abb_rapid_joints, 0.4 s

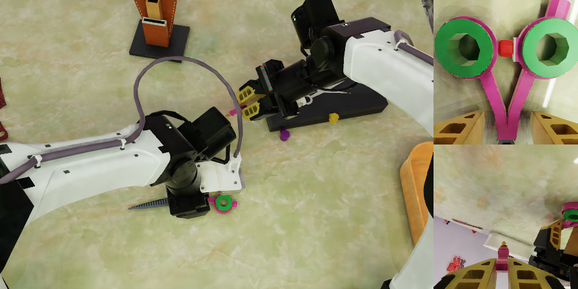R joints 18 111 82 -47 -46 85, 349 -71 117, -6 74 -67, -90 -33 -29, 7. L joints -52 109 67 -40 5 29, 217 18 14, 2 -16 -99, -98 -18 1, 36. Camera 2 3 707, 42 -4 -91, -2 -100 4
T_ROB_R: MoveAbsJ [17.6,110.8,82.0,-47.4,-46.4,85.4], vmax, fine, tool0;
T_ROB_R: g_MoveTo 7.4;
T_ROB_L: MoveAbsJ [-52.1,108.5,67.1,-40.4,4.5,28.9], vmax, fine, tool0;
T_ROB_L: g_MoveTo 35.8;

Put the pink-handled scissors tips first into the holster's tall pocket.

T_ROB_R: g_MoveTo 0.0;
T_ROB_L: MoveAbsJ [-52.1,108.5,66.9,-39.8,4.5,28.8], vmax, fine, tool0;
